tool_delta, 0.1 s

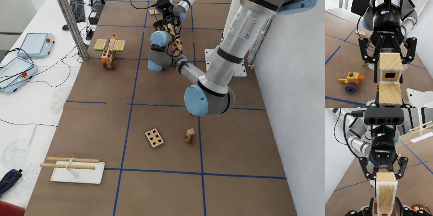R 56 768 1103, 16 46 -87, -92 39 4, 45. L 57 778 1066, 27 55 79, 92 -39 -5, 32. Camera 1007, 0 82 58, 100 0 0

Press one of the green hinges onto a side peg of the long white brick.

R498500473500500501501 L500500500500500500468
